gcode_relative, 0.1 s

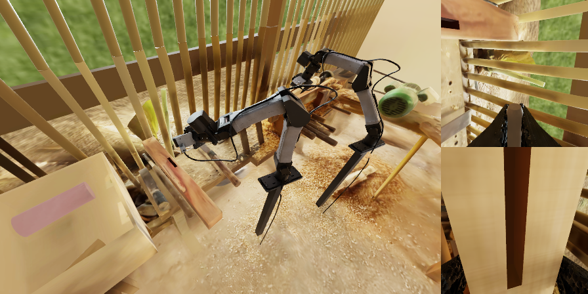R 469 -121 177, 30 9 -95, 90 29 32, 76. L 267 695 199, 76 44 -48, 47 15 87, 12. Camera -358 780 723, 66 -28 -70, -39 -92 0

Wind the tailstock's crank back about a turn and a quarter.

T1 G91 G1 X0.0 Y0.0 Z0.0 A0.0 B0.0 C0.0 S35.7
T2 G91 G1 X-1.2 Y-1.5 Z-8.7 A-2.4 B8.1 C-0.3 S0.0
